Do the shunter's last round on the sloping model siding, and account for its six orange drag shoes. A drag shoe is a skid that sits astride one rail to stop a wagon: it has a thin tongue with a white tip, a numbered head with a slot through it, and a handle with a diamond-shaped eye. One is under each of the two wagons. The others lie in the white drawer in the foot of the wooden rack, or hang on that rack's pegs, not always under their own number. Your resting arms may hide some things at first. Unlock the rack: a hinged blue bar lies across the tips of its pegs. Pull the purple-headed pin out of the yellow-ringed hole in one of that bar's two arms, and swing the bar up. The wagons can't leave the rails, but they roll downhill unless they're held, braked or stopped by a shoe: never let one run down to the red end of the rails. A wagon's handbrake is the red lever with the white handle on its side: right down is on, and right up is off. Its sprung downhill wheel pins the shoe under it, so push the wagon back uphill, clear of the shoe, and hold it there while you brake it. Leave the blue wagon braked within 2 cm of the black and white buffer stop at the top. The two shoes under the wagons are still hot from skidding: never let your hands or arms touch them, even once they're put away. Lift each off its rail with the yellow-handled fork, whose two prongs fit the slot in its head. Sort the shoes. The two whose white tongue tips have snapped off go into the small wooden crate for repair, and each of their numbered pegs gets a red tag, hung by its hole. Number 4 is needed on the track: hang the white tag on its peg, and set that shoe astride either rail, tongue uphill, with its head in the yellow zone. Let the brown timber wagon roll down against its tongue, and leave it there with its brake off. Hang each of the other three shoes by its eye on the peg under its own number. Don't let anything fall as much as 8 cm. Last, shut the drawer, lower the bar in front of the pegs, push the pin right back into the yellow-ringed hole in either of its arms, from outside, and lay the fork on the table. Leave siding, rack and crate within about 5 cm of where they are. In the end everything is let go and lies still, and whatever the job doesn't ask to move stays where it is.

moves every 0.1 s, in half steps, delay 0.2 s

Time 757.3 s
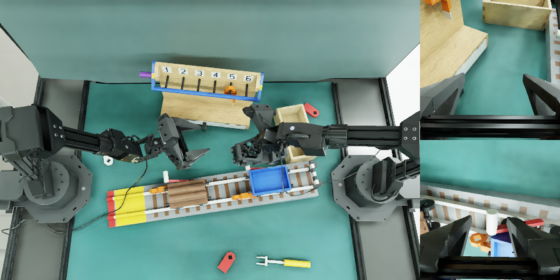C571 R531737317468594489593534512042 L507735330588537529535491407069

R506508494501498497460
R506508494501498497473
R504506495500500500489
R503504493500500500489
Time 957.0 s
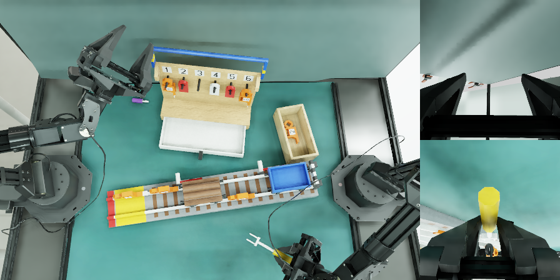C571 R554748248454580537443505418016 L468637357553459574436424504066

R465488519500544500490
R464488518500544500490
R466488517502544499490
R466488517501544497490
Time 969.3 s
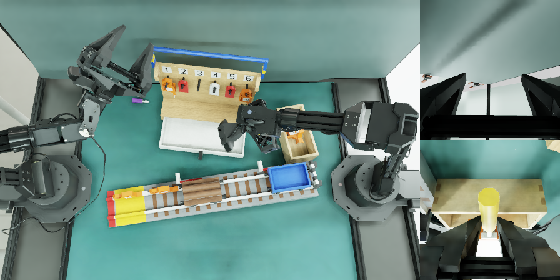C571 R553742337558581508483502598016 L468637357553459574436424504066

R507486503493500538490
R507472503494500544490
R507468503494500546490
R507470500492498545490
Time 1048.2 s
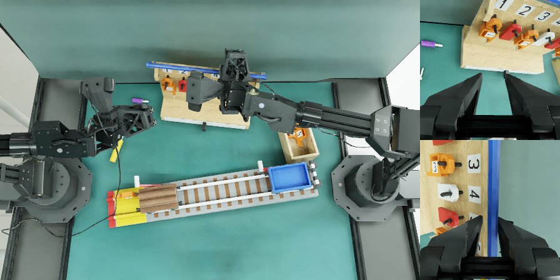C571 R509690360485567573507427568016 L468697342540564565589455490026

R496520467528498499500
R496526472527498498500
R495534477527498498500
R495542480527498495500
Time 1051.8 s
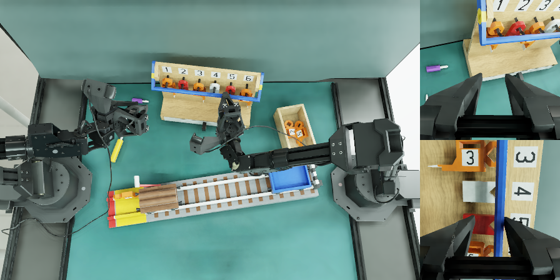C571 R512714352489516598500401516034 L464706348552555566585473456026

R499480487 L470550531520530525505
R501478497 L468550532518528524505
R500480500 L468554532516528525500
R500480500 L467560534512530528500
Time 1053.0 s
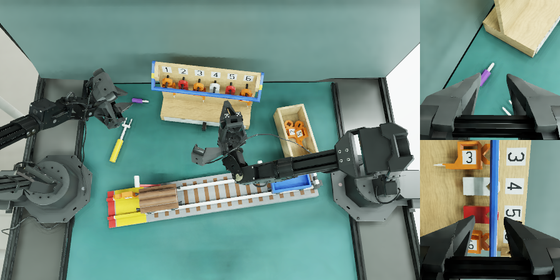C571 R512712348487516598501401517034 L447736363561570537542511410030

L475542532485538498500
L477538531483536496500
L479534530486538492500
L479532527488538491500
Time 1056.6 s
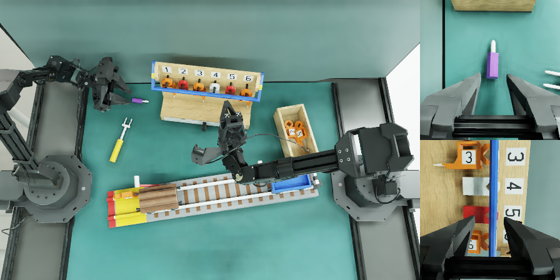C571 R512712348487516598501401516034 L444755370572568492492496400030

L514518503
L512518504
L515518502
L515518502
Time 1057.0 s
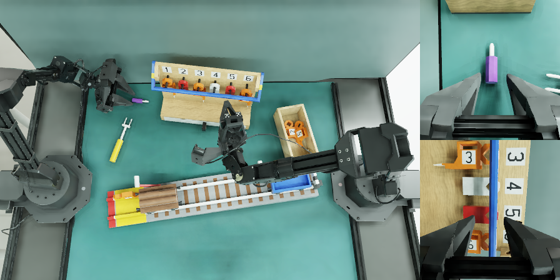C571 R512712348487516598501401516034 L446757370572568490491496401030

L512518504
L509514504
L505510504
L502508503
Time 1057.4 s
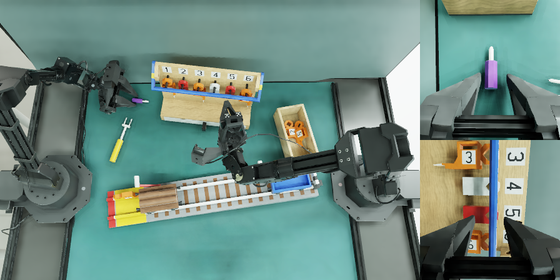C571 R512712348487516598501401516034 L447758369572568490490496401030

L501508506
L501508506
L502506503
L500502507
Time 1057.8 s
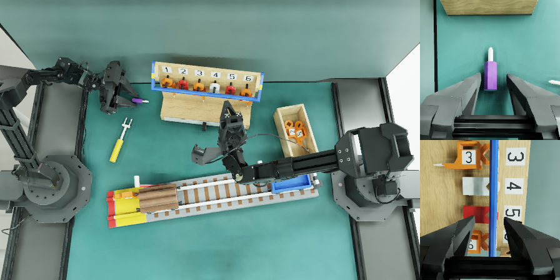C571 R512712348487516598501401516034 L448759369572568489490496401030

L499502506
L499502506
L499502506
L499502506501498502470
L499502506501498502470
L499500506500498500483
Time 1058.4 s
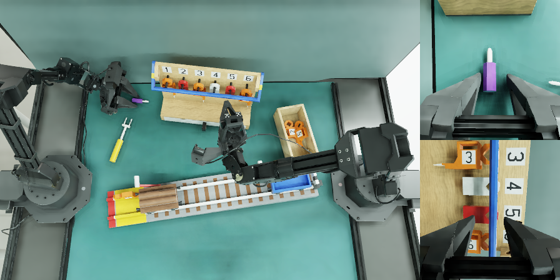C571 R512712348487516598501401516034 L448759369572568489489495401018

L499500506500498500487
L499500506500498500487
L499500506501498502487
L500466507
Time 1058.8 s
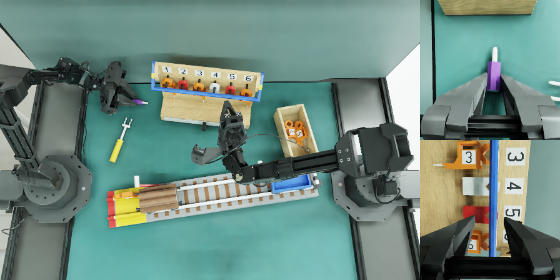C571 R512712348487516598501401516034 L448759369572568489489495401014

L500430507500498500490
L504394502
L507378496
L507372493
L508374490
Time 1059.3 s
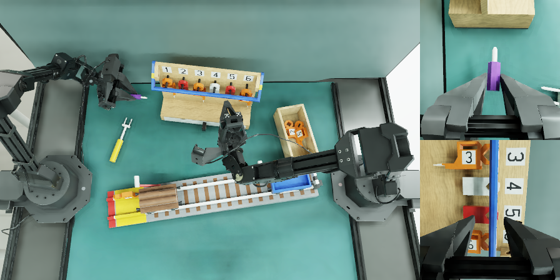C571 R512712348487516598501401516034 L448746370572568490492494401014

L509374488
L510374486
L510376486
L510376489
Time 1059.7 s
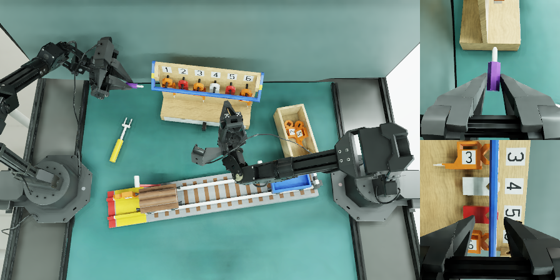C571 R512712348487516598501401516034 L450722368572568490491494401014

L516414492
L517452494
L518478496
L518484498
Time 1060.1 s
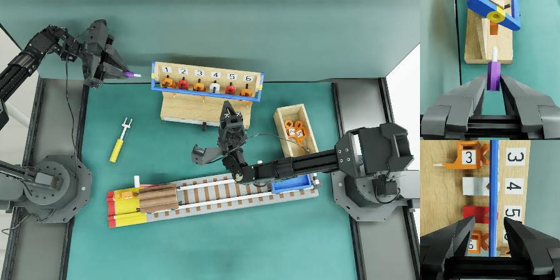C571 R512712348487516598501401516034 L452710367572569489490494401014

L519484500
L519484500
L514486500
L508488502
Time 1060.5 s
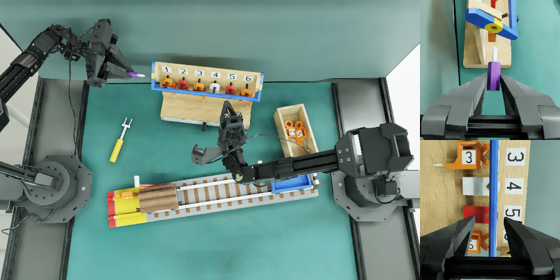C571 R512712348487516598501401516034 L454709366572569489490494401014

L504488502
L502488503
L501490502
L501492502
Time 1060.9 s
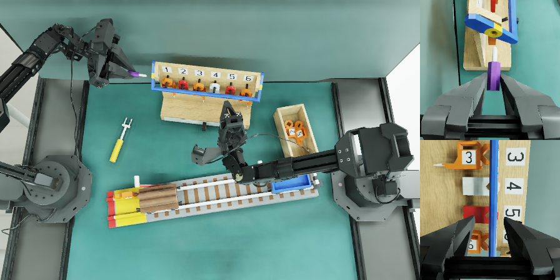C571 R512712348487516598501401516034 L455709366572569489490495401014

L501494502
hold
hold
hold
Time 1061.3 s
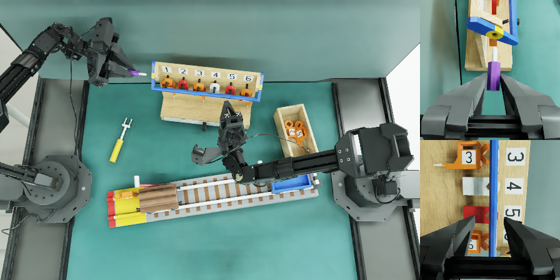C571 R512712348487516598501401516034 L455708366572569490490495401014

hold
L506498499499498503490
L511496498500494507490
L510496496501496506490
L511496498501496506490
L511496498503496508490
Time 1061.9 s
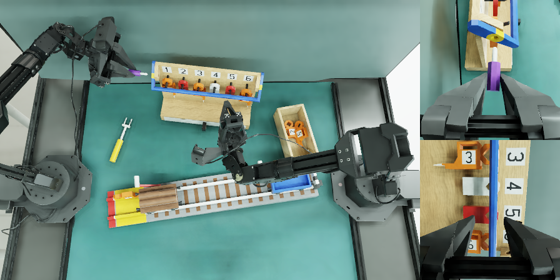C571 R512712348487516598501401516034 L457707366570571491493495400014

L509498499503496508490
L506500499
hold
hold
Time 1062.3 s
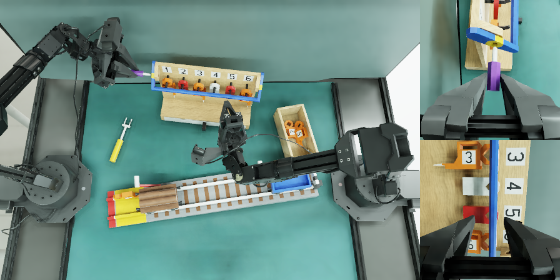C571 R512712348487516598501401516034 L458707365567574493494496400014

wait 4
L506500501
L510500501
L511500498
L514502496
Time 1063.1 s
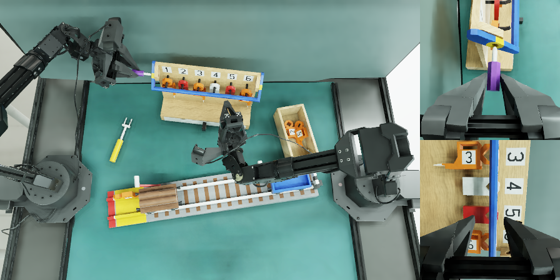C571 R512712348487516598501401516034 L459707366567574494495496400014

L517502497
L513502499
L518502498
L524502497
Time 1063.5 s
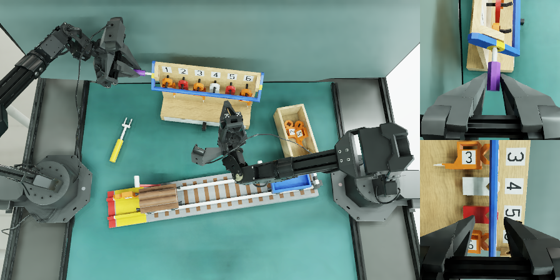C571 R512712348487516598501401516034 L460707366567574494495497400014

L522500498
L500500500500500500490
L500500500
hold
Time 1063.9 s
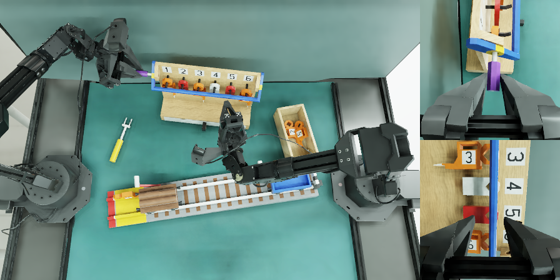C571 R512712348487516598501401516034 L461707365566575494495497400014

hold
L508500497
L512498497
L513498499
L515498498500502500490
L520498497
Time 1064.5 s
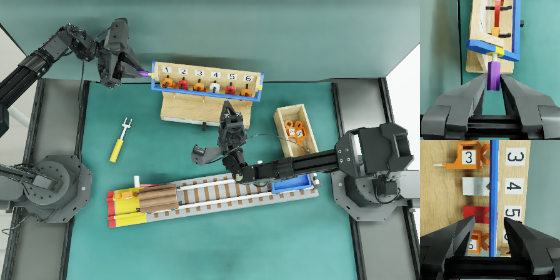C571 R512712348487516598501401516034 L462707365566575495496496400014

L520498497
L516498499
L512498500
L512498500
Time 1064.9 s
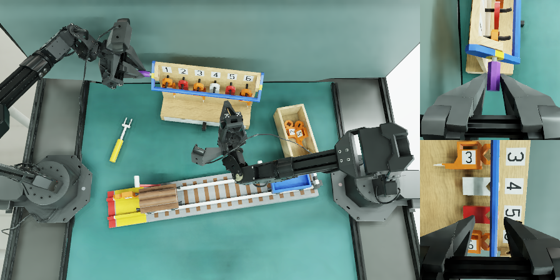C571 R512712348487516598501401516034 L463707365565576495495497400014

L512498500
L512498500
L509498499
L504498500
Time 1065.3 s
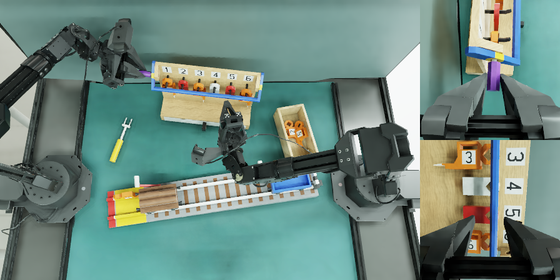C571 R512712348487516598501401516034 L464707365565575494495497400014

hold
hold
hold
hold
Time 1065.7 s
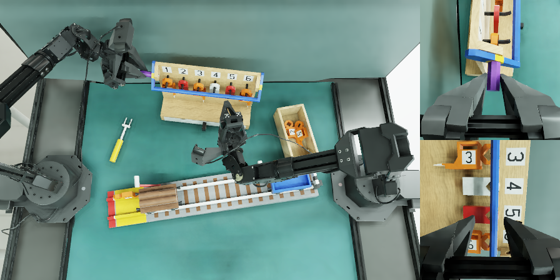C571 R512712348487516598501401516034 L464707365566575494495496400014

L503498501500502500517
L503498501500502500517
L502500499500502500513
L493512500
L492510498
L492512498
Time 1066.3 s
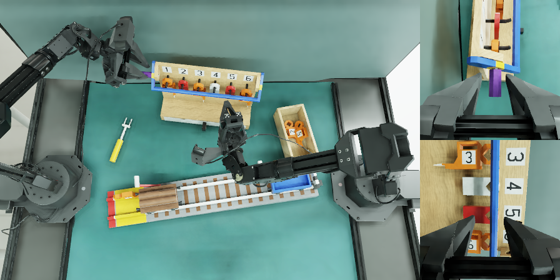C571 R512712348487516598501401516034 L466705365567574494494497400028

L493510500
L483496499
L472484501
L457460503
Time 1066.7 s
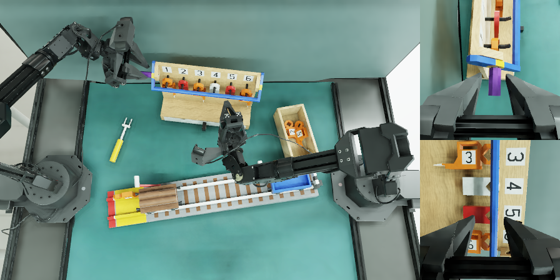C571 R512712348487516598501401516034 L465706365566575493494497400028

L448440507
L464446506506498499500
L483464503506498499500
L497478502
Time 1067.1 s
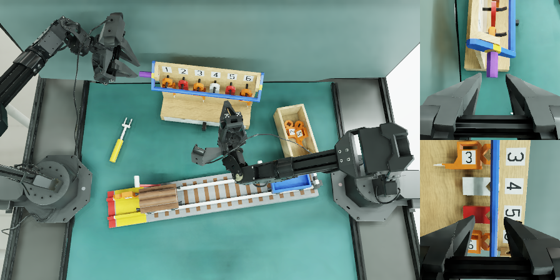C571 R512712348487516598501401516034 L457701365565575492494495400028

L501482502
L500482500
L500482500
L500486500
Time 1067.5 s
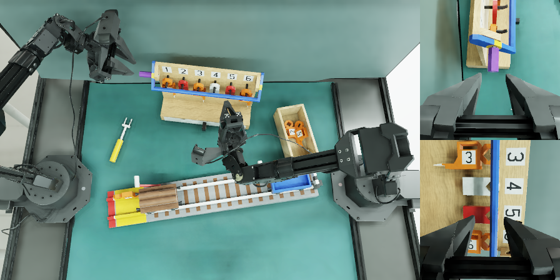C571 R512712348487516598501401516034 L457700366566575493494496400028

L501492502
hold
hold
hold
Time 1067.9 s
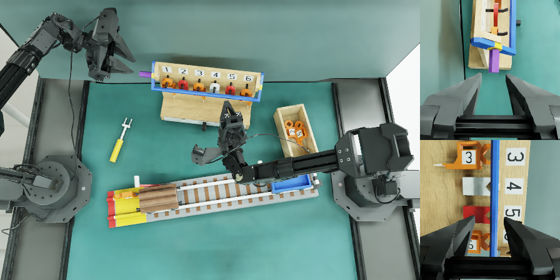C571 R512712348487516598501401516034 L457699366566575494494497400028

hold
hold
hold
hold
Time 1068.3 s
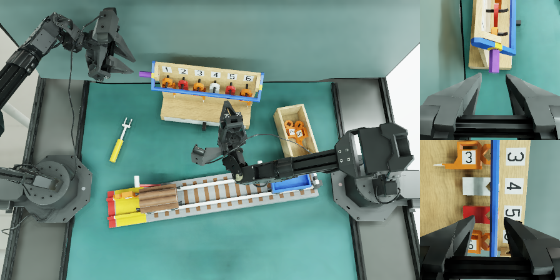C571 R512712348487516598501401516034 L457699366566575494494497400028

hold
hold
hold
hold
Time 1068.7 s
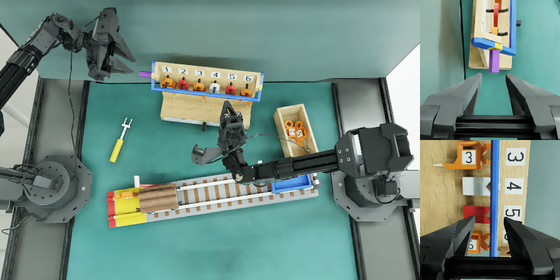C571 R512712348487516598501401516034 L457699366566575494494497400028

hold
hold
hold
hold
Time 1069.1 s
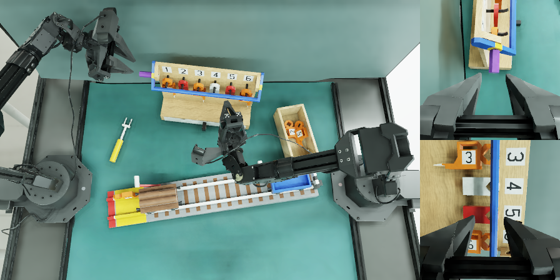C571 R512712348487516598501401516034 L457699366566575494494497400028

done
